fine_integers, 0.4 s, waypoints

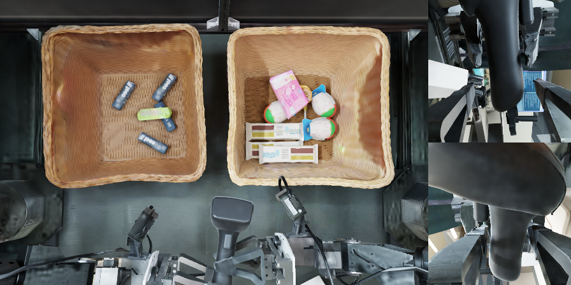R -54 8 240, -1 100 -2, 0 -2 -100, 38. L -89 15 239, -1 -100 -2, -2 -2 100, 60. Camera 115 20 801, 5 0 -100, 1 -100 0
-5407,821,23964,-15876,-79,130,3762,-8878,1484,23873,15916,-201,42,6028

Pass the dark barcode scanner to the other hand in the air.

-5406,821,23961,-15864,-92,126,0,-8488,753,24035,15860,-59,63,6084
